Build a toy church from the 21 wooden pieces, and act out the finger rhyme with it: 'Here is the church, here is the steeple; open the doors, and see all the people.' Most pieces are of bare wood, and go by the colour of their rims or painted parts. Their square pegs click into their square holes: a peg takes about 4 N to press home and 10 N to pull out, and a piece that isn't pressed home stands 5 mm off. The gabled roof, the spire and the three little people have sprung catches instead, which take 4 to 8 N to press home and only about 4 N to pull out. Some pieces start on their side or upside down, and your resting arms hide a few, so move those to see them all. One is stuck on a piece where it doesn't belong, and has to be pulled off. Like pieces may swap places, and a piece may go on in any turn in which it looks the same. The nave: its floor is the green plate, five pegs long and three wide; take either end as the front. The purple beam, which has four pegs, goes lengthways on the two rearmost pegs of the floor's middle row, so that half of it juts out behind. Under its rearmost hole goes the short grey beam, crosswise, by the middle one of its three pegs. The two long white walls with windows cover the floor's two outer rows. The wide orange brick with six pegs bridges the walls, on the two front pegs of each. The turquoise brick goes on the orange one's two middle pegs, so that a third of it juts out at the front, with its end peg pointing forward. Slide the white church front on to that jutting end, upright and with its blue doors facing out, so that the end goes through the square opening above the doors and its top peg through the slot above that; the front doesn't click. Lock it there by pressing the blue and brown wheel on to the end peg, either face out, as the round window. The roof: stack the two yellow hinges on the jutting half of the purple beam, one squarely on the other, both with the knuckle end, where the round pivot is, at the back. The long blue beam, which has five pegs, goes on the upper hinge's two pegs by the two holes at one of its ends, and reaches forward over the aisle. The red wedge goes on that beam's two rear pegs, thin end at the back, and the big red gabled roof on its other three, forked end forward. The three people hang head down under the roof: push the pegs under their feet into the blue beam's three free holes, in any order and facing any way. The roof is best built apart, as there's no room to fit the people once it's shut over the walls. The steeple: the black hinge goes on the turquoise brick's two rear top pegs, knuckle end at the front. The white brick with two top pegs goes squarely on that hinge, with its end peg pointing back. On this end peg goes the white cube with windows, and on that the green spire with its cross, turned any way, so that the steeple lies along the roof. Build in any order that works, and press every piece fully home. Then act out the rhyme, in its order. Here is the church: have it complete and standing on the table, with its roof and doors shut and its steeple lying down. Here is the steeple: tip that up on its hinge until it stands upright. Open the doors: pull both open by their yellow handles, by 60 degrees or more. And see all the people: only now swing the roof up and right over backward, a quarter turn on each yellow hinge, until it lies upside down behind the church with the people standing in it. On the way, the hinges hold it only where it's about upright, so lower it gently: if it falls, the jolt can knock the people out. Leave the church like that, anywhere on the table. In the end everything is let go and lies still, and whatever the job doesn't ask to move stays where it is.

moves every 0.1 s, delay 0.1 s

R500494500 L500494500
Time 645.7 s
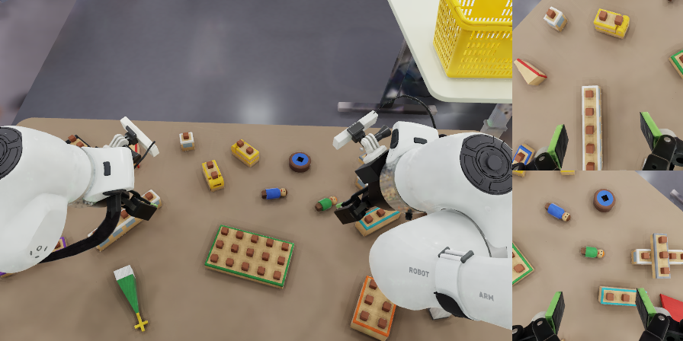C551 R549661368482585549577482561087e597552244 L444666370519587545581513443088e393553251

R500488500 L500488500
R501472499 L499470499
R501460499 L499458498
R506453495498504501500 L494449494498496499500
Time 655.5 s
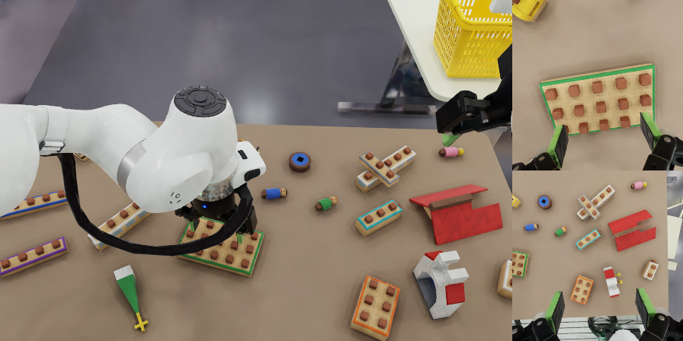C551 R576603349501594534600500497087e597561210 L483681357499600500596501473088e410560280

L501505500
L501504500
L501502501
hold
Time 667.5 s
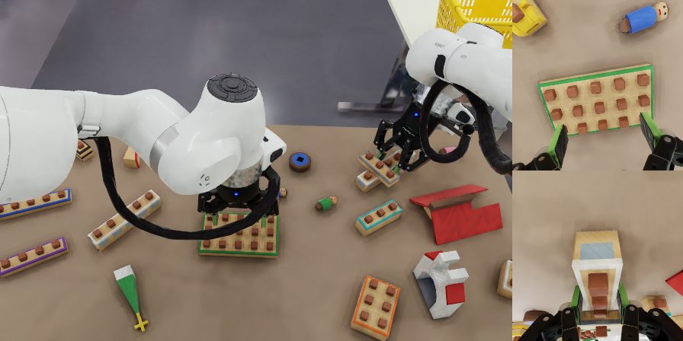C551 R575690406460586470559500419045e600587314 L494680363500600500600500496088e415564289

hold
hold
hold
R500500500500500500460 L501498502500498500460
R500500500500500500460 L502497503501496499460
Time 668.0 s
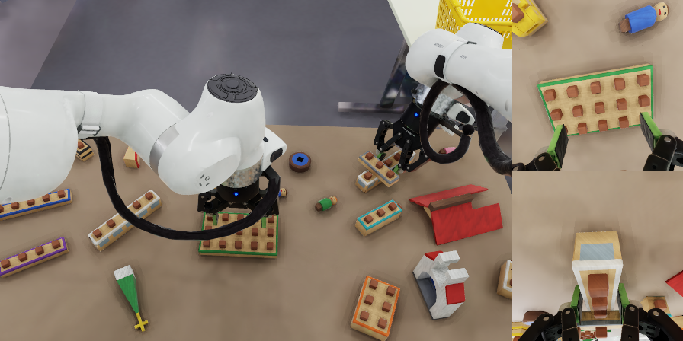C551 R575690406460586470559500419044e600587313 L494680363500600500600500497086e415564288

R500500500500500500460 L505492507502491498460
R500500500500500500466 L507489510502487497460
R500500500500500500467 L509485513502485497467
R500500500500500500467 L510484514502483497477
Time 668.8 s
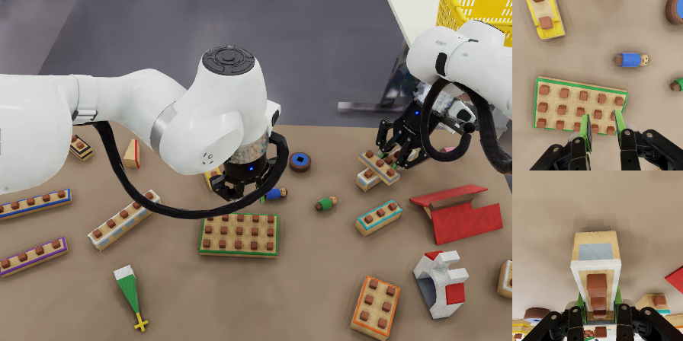C551 R575687406459587471559500419032e600585313 L500670372508600506593491536031e415564288

R492476498 L506491509501490498500
R490479496501504500490 L506493507501492498500
R487480497501506500490 L505493508500490498500
R482468497503507499490 L507489510501488497500
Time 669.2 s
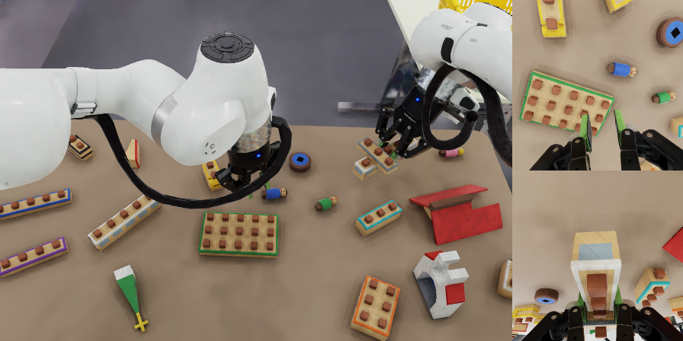C551 R571677405458587474554501416032e599580308 L502665375511599508585486551031e415564288

R478466495504508499490 L508489510500487497500
R476474496504510499490 L509489511500486496500
R482485496503508500490 L507491510500489497500
R479489496503508500490 L508490511500488496500
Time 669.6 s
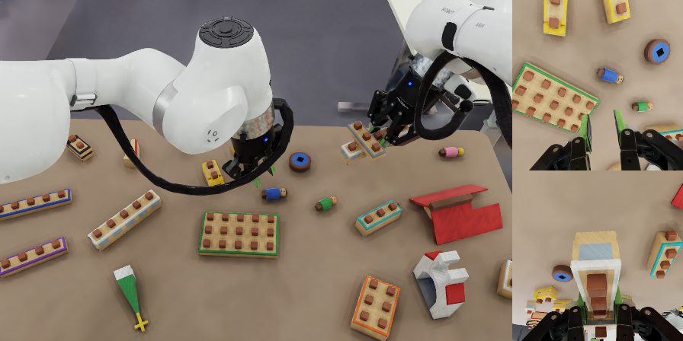C551 R563665404457589484544505410032e596571299 L505660379514598511573482566031e416564288

R475493496504511500490 L510488512500485495500
R470498495505513500490 L511484516501483494500
R469499493505512501490 L510485514500483495500
R472501495505512502490 L511485514499483494500
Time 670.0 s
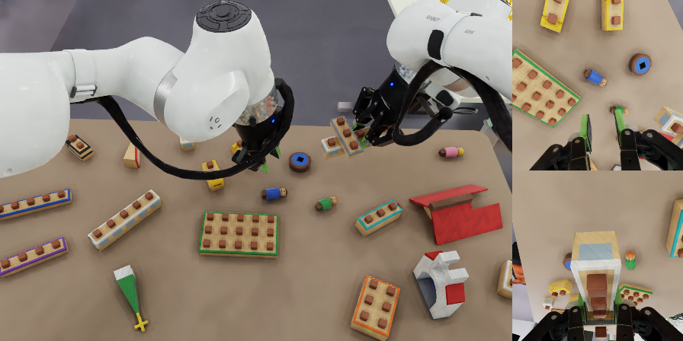C551 R552662403455589496529510405032e593566292 L509655384519597515555477580031e417565289

R473501496505512502490 L511485515499483494500
R470501494505512502490 L510485515499483494500
R470501494504512502490 L511485514499483494500
R474503496504511503490 L511488513499485494500
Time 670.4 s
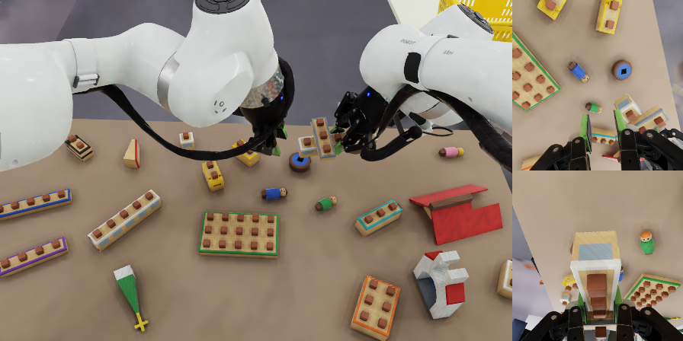C551 R540662401453588510512517402032e591562285 L513648389524595518531475592031e418566290

R478504497504509503490 L509492512499488496500
R482504497503507502490 L507496509499492497500
R486503497502505502490 L506500507500495498500
R488501499502504502490 L504503504500497499500
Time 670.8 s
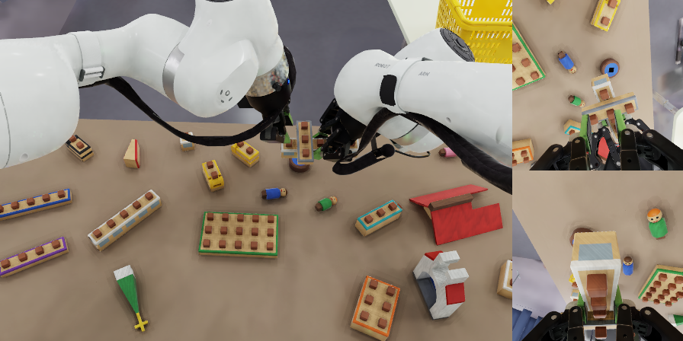C551 R532664400452586519499522402032e588561282 L516644393526594521515475596031e419567291

R491501499501504502490 L504504504500497499500
R491501499501503501490 L504503504
R491501499501503501490 L503502504500498499500
R494501499 L503503502
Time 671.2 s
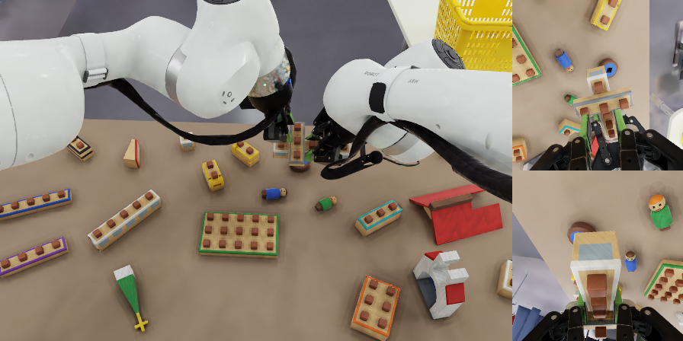C551 R528665400452584523494523403032e587561282 L517645395527594521511475596031e420568292

R494501499501502501490 L503504502
R493500500501503501490 L502506502
R493500499 L502505502
R495500499 L502503502
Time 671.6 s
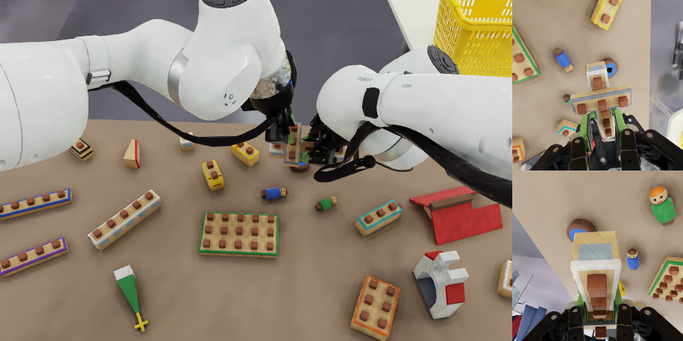C551 R526666399452584526490524403032e587561282 L517647395527594521510475596031e420569292

L502501501
hold
hold
hold
hold
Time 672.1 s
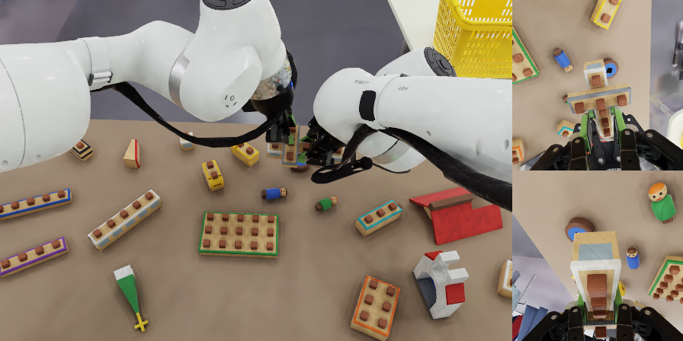C551 R526666399452584526490524404032e586561282 L517647395527594521510475596031e421569293

hold
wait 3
L499505501
L499510502499500499500
L501513503
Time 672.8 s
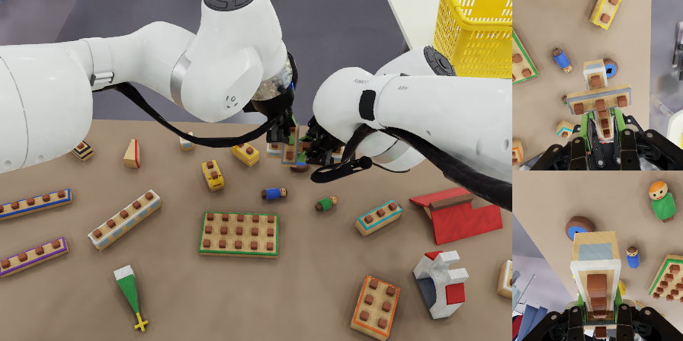C551 R525666399452584526490524404032e586561282 L518649395527594521510475596031e421569293

L503511503
L503508502
L502506501
L501505501
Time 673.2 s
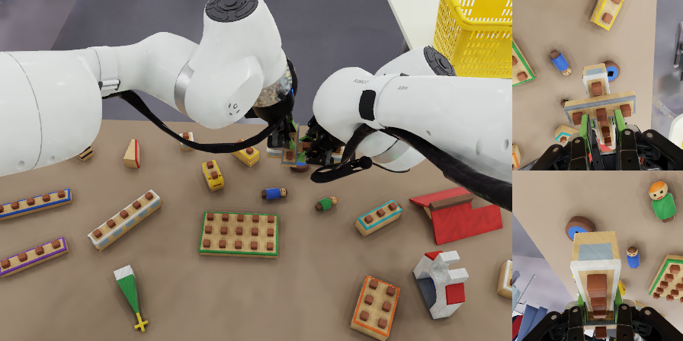C551 R525666399452584526490524403032e586561282 L518653397528594521510476597031e422571295

L501505501
L502506501
L502507501
L501505501
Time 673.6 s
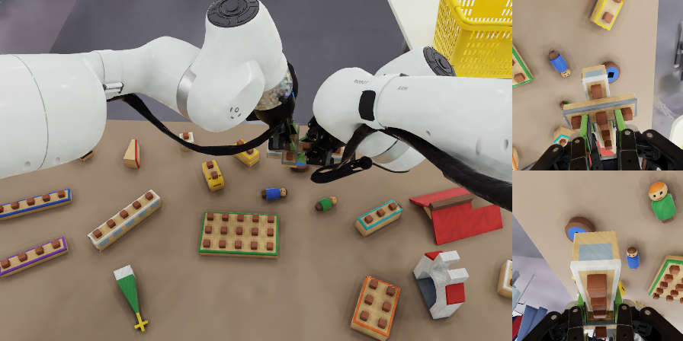C551 R526666399452584526490524403032e586561282 L519655397528594521510476596031e422571296

L500503500
R499498500 L500502499
L500503499
L500503499
L500503499
L500502499
L500502499
L500502499
L500502499
L501502499
L501502499
L501502499
L501502499499500500469
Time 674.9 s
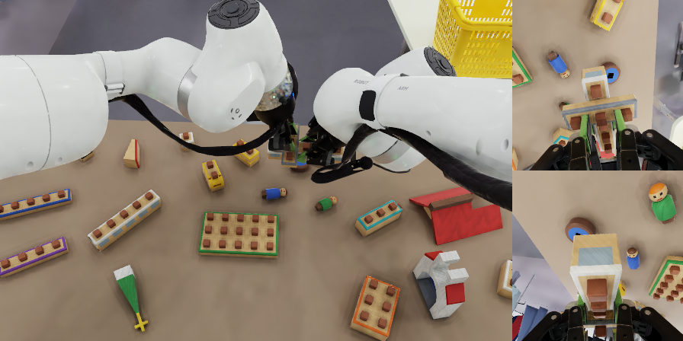C551 R526666399452584526490524403032e586561282 L519655397528594521510475596031e423572296

L501502499499500500469
L501501499500500500473
R504503501 L501500499500500500482
R503503501 L500499499500500500487
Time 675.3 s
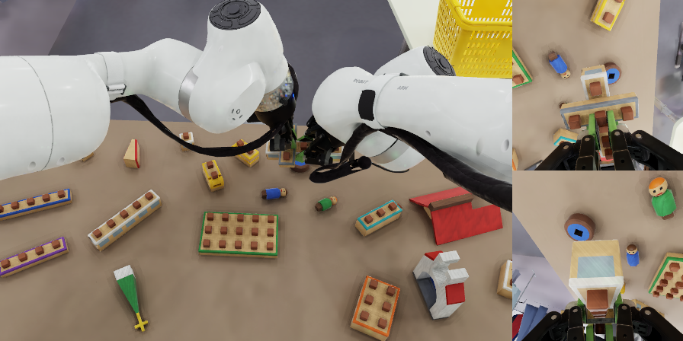C551 R525665399451583526490524404032e586561282 L519656397528594521510476597013e423572296

R503502501 L500499499500500500488
R503503502 L500498499500500500488
R503504502 L500497499
R502505502 L500496499
R502506503 L499494498
R502508503 L499492498
R503509503 L500491497
R503511503 L500489496
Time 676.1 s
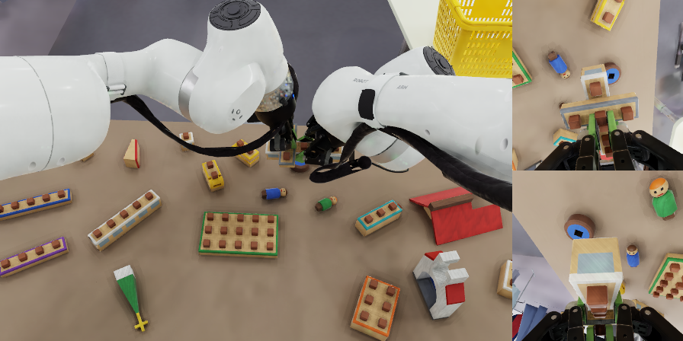C551 R525665399451583526490524403032e586561282 L519656397528594521510476597013e423572296

R504513503 L500487496
R504515504 L499484496
R506517505 L500483495
R508516504 L499485496
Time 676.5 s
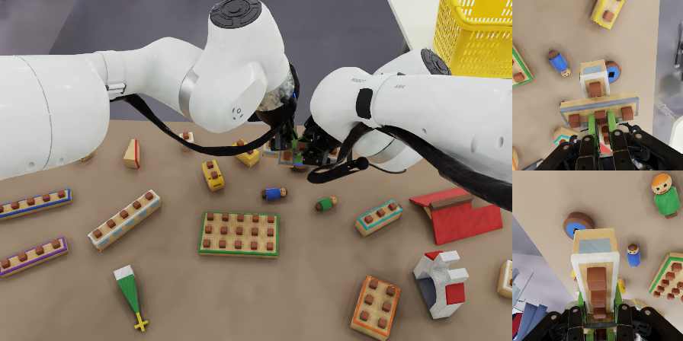C551 R524666400450583526490524403033e586561283 L519655397528594521510476597013e423572296

R510514503 L498486497
R511514503 L497487497
R511514503 L497488497
R511514503 L497488497
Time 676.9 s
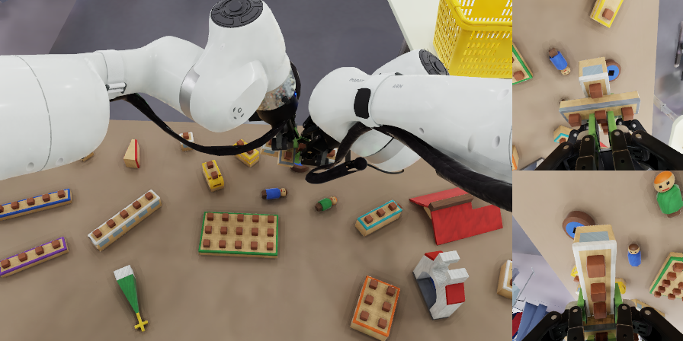C551 R523667400450583526490524403032e586562283 L520655397528594521510476597013e423572296

R511514503 L497488497
R511514503 L497488497
R511514503 L496488497
R511514503 L496488497
R511513503 L496488497
R511513503 L496488497
R511514503 L496488497
R511514503 L496488497
R511514503 L497488498495500500490
R511513503 L497487499490500501490
R512513503 L497487500487500501490
R512513504 L498486500489501501490
R511514503 L497487498500500500490
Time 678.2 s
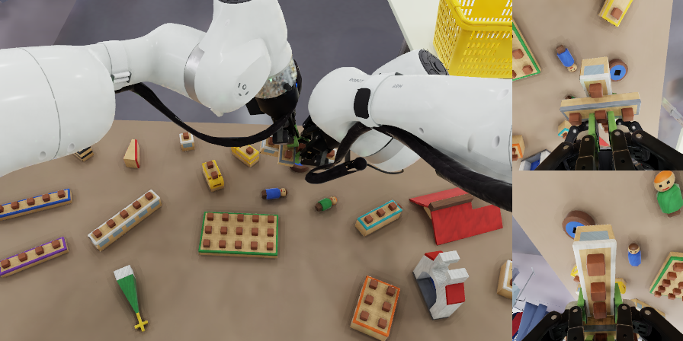C551 R523667400450583526490524403032e586562283 L520654397527596511509486599014e424575299

R511514502 L496488497510500500490
R510514500 L495489494515500499490
R502503499 L493499495515500500490
R495494498 L498504500515500499490
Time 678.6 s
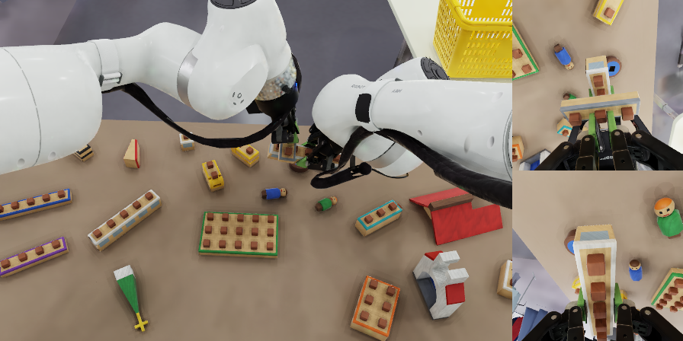C551 R526671401452584526490524404032e586563285 L519650395528594520510476597013e422570294

R499500498 L499501499515499499490
R503504499 L497497499503499500490
L496498502491500501490
L499496506488501501490
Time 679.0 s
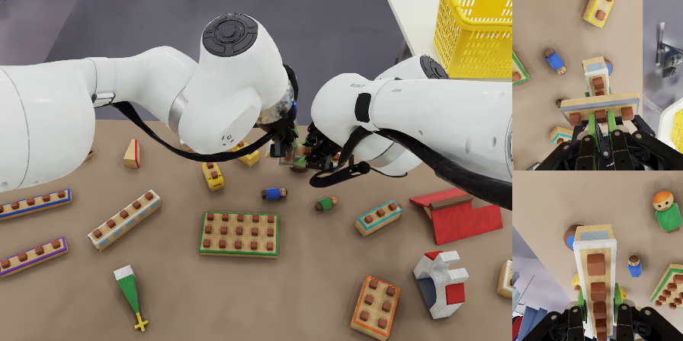C551 R526670400452584526490524403032e586562285 L519651394528591530509466594013e421567290

L502496507491501500490
L502500501496500500490
L500498501
L499498502
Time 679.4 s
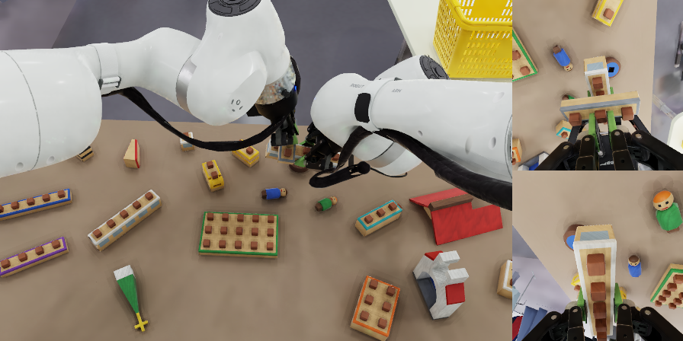C551 R526670400452584526490524403032e586562285 L519650395528594520509476597013e422570294

L499499502
L499500502
L499500502
L499500501
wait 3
L499500497
L498501493
L496502484498500499490
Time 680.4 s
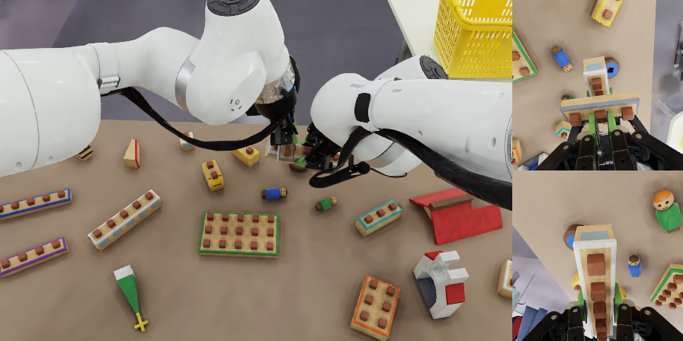C551 R526670400452584526490524403032e586562285 L519650395528594520509476597013e422570294

L494503477497500498490
L493503472497501498490
L492504471497501498490
L493504470497501498490
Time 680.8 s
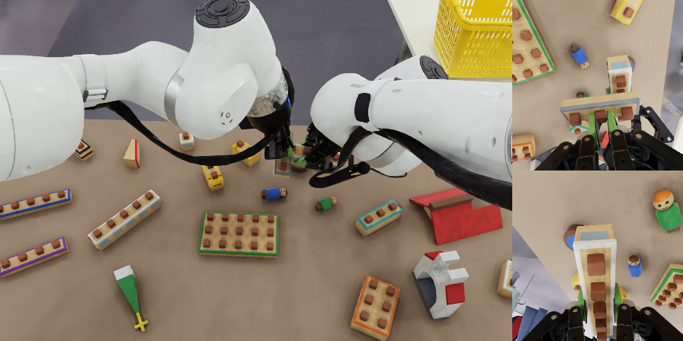C551 R526670400452584526490524403032e586562285 L517652386529594517510480597013e419566289

L493504471497501498490
L493504470497500498490
L493504470497500498490
L492504471497501498490
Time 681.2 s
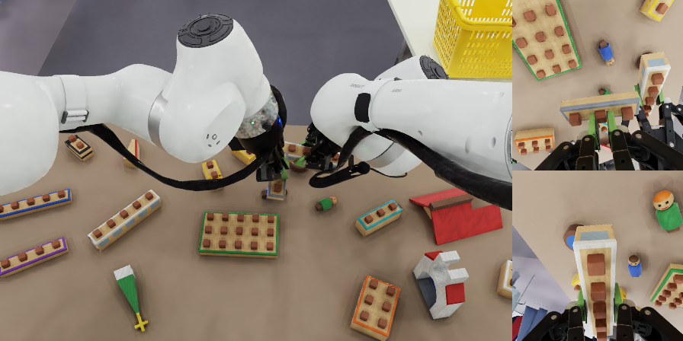C551 R526670400452584526490524403032e586562285 L514653374532594512510484598013e415561282

L492504471496501498490
L492504471496500497490
L493504471497500497490
L493504471497501498490
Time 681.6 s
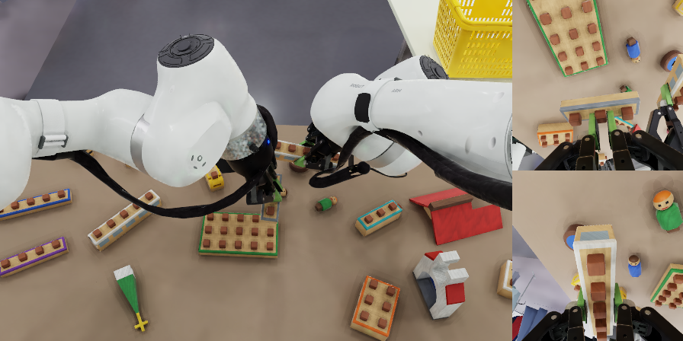C551 R526670400452584526490524403032e586562285 L511655362534594507511488599013e411558275

L493504470497501498490
L493503471497500498490
L492504470497500498490
L493504470497501498490
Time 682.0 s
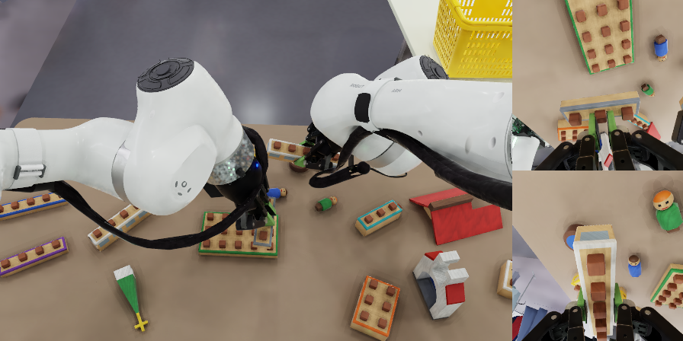C551 R526670400452584526490524403032e586562285 L507657351536593503511492599013e407556268

L494504470497501497490
L494503471497500497490
L493503471497500498490
L493504471496501498490
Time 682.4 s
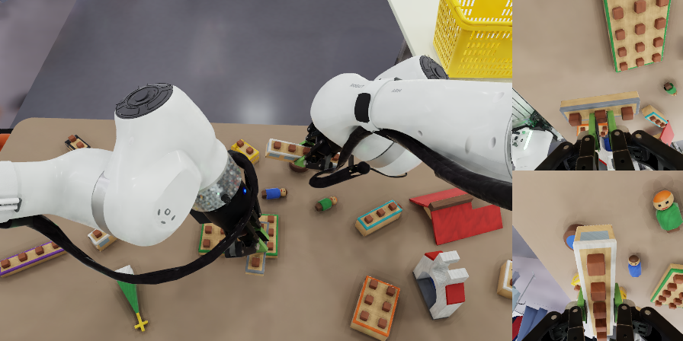C551 R526670400452584526490524403032e586562285 L504659339539592499512496599013e404554261

L494504470496501498490
L494504471497500497490
L495504472497500498490
L501509479
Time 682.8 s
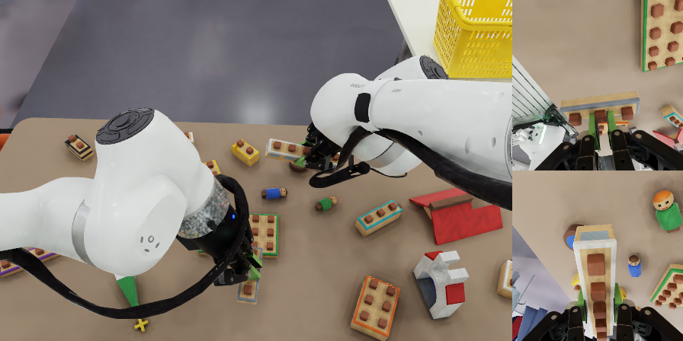C551 R526670400452584526490524403032e586562285 L502661327540591494513501599013e400553255

L507513486498500499490
L516517494
L519521498
L522522500
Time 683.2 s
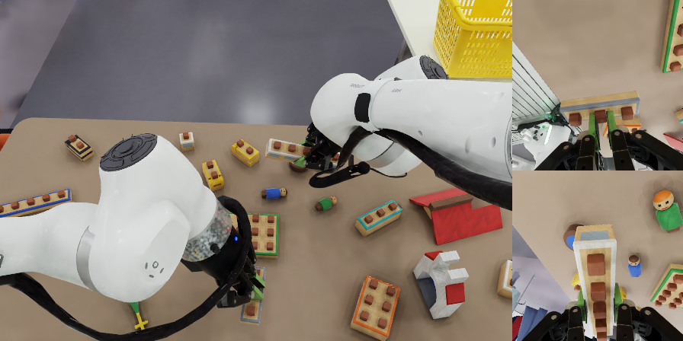C551 R526670400452584526490524403032e586562285 L503666322541591492513503599013e401553255

L522522500
L521521500
L519519500
L513512501
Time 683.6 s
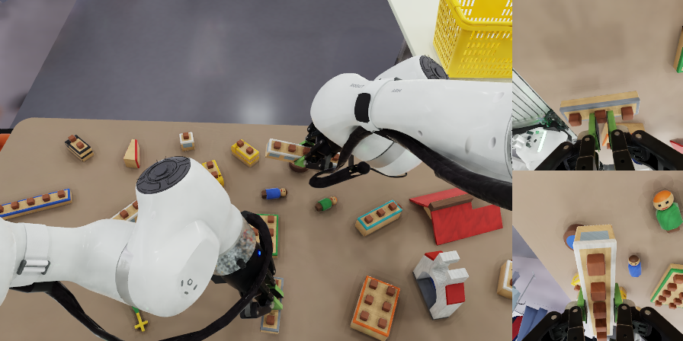C551 R526670400452584526490524403032e586562285 L512677322541591492513503599013e409555264

L510510501
L508509500
L508512500
L506508500
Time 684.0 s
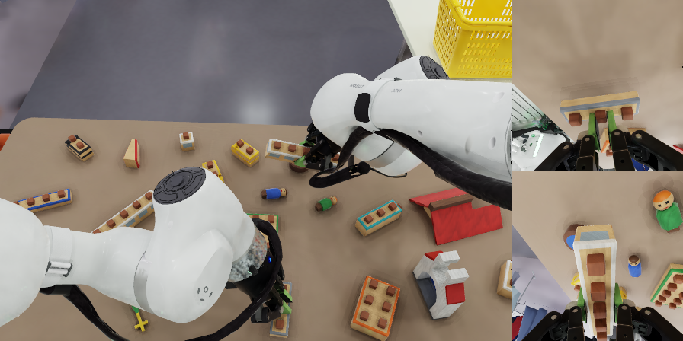C551 R526670400452584526490524403032e586562285 L516681322541591492513503599013e413557268

L504505500
L502505500
L502508500
L502508500
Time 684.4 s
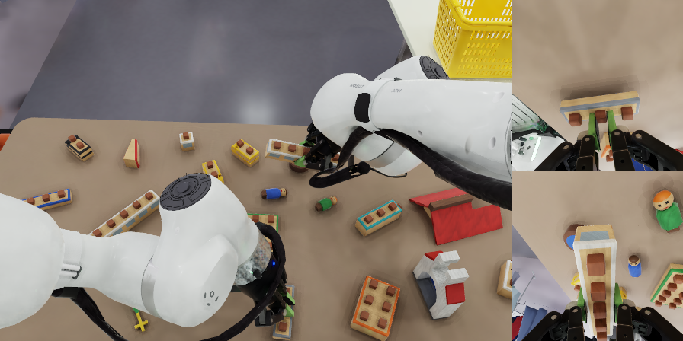C551 R526670400452584526490524403032e586562285 L517684322541591492513503599013e415558271

L503506500
L502505500
L501503500
hold
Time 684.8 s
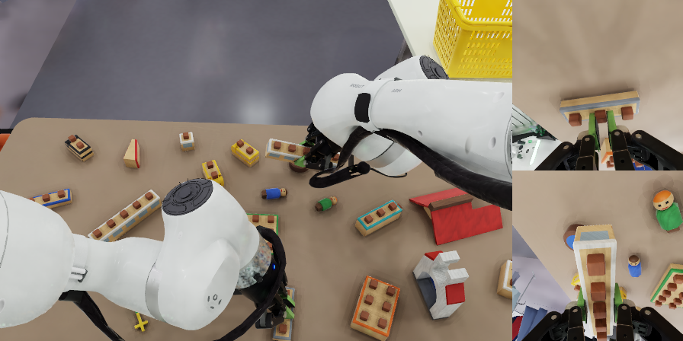C551 R526670400452584526490524403032e586562285 L517687322541591492513503599013e416559272

hold
hold
R503501501 L501500500500500500515
R506502502499500499490 L500501500500500500515
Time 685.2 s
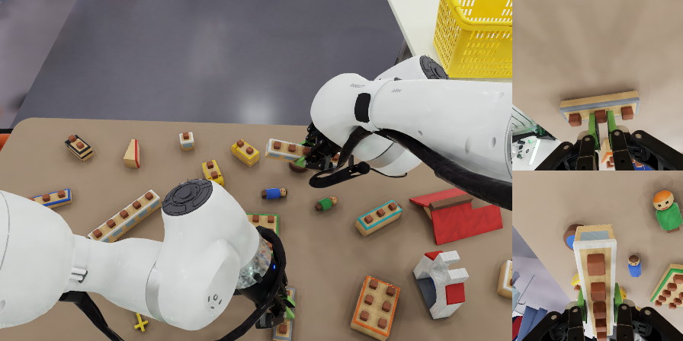C551 R526670400452584526490524404032e586562285 L517687322541591492513503599013e416559272

R514505505497500498490 L500500501500500500514
R519508506496499496490 L500500501500500500505
R523511509495499495490 L498496500
R523511509494499495490 L496492500
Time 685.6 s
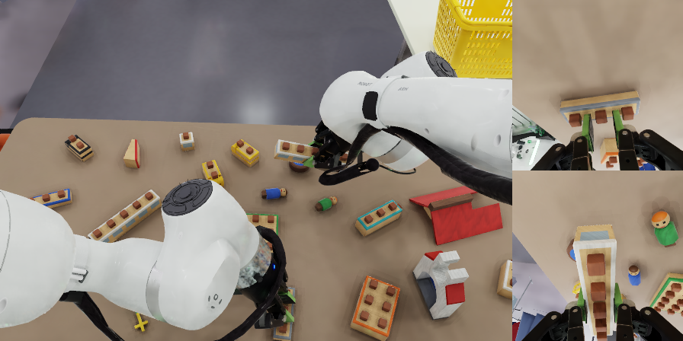C551 R531672401454585524491522403032e587563286 L517687322541591492513503599027e417559272

R523511509494499495490 L492485501501502501500
R524510509495499495490 L490481500502504502500
R524510508495499494490 L491486500504509504500
R522510507494499494490 L494492500506512505500
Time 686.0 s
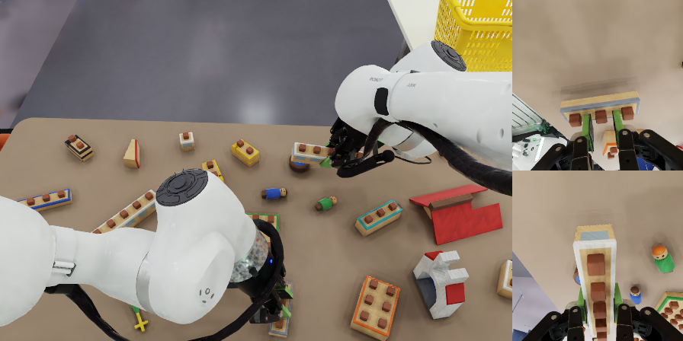C551 R542677404460590516494514401032e588565290 L515681322540591493518500598027e413557269

R522509508494500495490 L497497501507515506500
R522510508495500496490 L498498501507516506500
R522510507496499495490 L498498501506516506500
R521509507495499495490 L498499501506516506500
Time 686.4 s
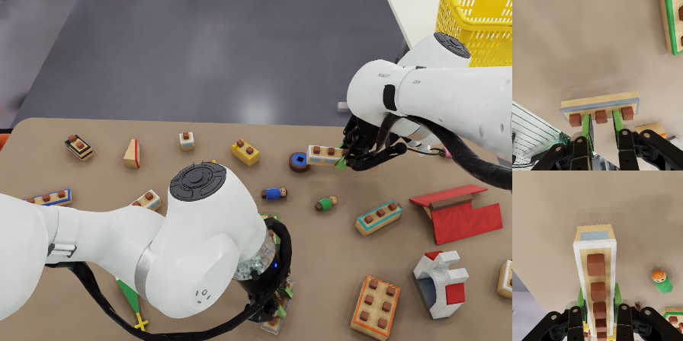C551 R549680407465593510494508400032e588568294 L514680322533594494537493593027e412557268

R519508507495500495490 L499499501505517506500
R519508507496500496490 L499499501505516506500
R512506505498499497490 L499499502503509504500
R508506503498499498490 L498499501503510504500
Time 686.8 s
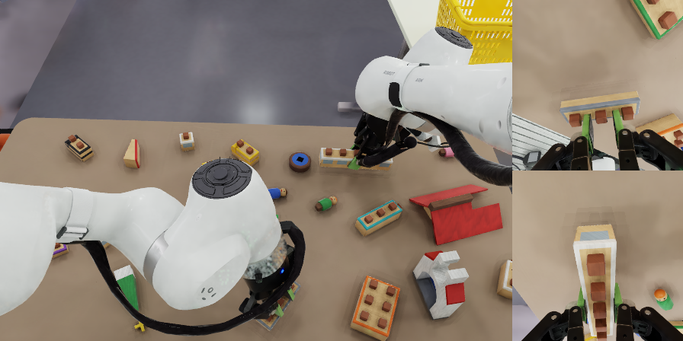C551 R558684409470595504496502400032e589571298 L514679322524597495560489580027e413557269

R508507503497500498490 L498499500504513505500
R508507503 L499499501503509504500
R506506503 L499499502502510504500
R504505501 L498500501502513505500
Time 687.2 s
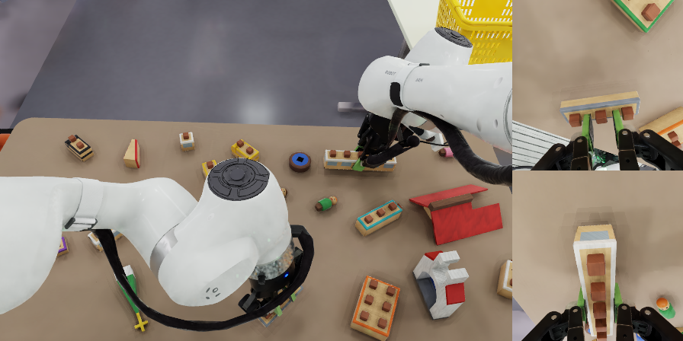C551 R560686410472596501496500400032e589573301 L514679322518598497572489569027e414557269

R504506501499499498490 L499498502502510504500
R504507501 L499499501503511504500
R502507502 L497500500503515506500
R502505501 L499499500502510505500
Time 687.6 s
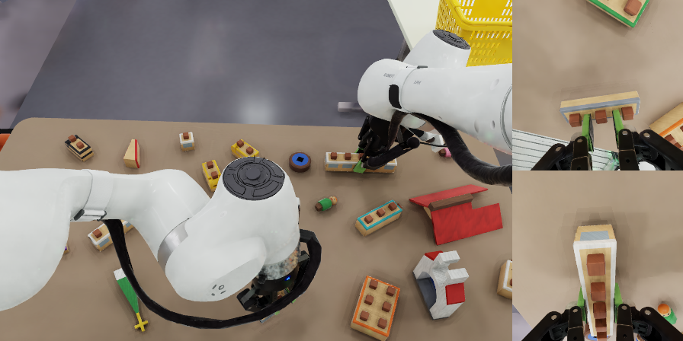C551 R561688410473596500497499400032e589574301 L514678323513599497582490557027e415558270

R502504501 L500498502501510504500
R501503501 L498499501502514505500
R501503501 L498499501502516507500
R501503501 L500498501502514506500
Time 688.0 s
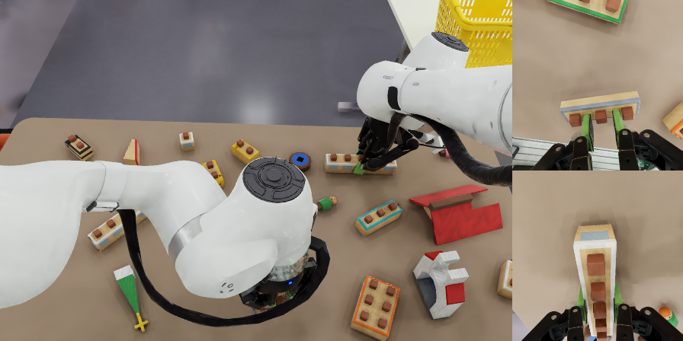C551 R561690410473596500497499400032e589574302 L514678322505600499593496537027e417559272

R501503501 L499499502501509504500
R501502501 L498499502500506503500
R501502501 L498499501500503502500
hold
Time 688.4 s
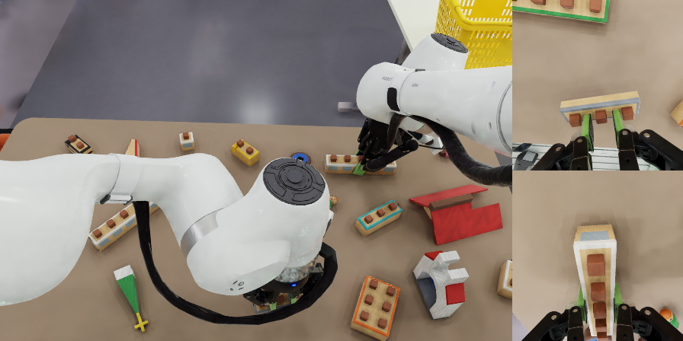C551 R561690410473596500497499400032e589575302 L514678323500600500597500524027e418559273

hold
hold
R500500500500500500514 L495500501501501500525
R499499500500500500513 L491500502500502500525
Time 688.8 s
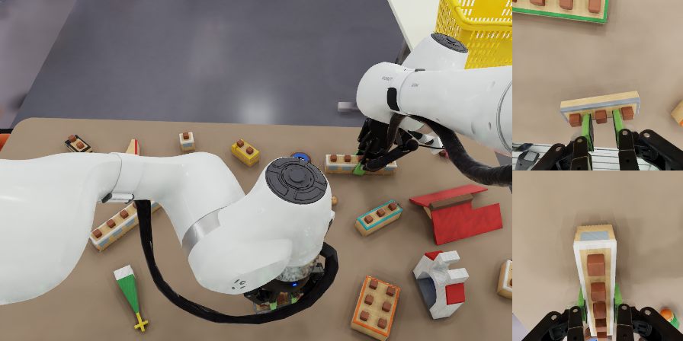C551 R561690410473596500497499400032e589575302 L514678323500600500597500524027e418559273

R500499500500500500513 L483499504500505500524
R500499500500500500513 L477498505500507500524
R501497499500500500506 L472499505500508500524
R501495499 L470499505500509499524
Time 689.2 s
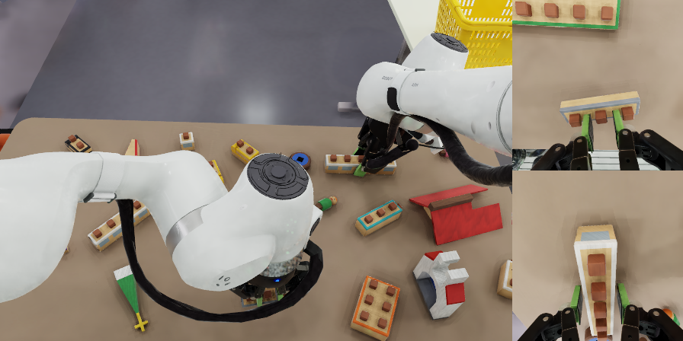C551 R561690410473596500497499400046e589575302 L508678324499600500598501518027e416558271

R503487499 L470500506500509499524
R504482498 L470499506500509499524
R505479498 L470499506500509500524
R505482498 L470499506500509500524
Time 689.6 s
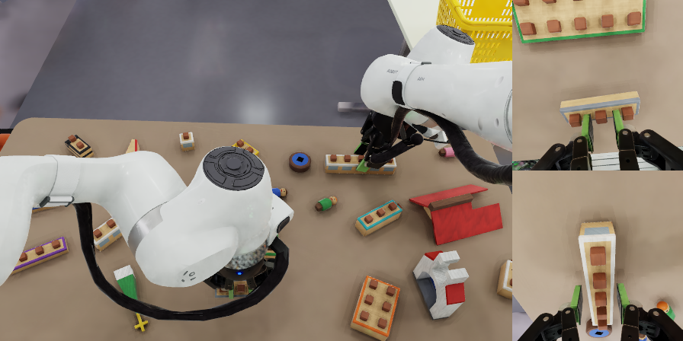C551 R563685410473596501497500400045e589573301 L495678327499600500600501503027e409556266

R504485498 L470499506500509499524
R504485498 L471499505500509499524
R503486498 L470499506500509499524
R503488498 L471500506500509500524
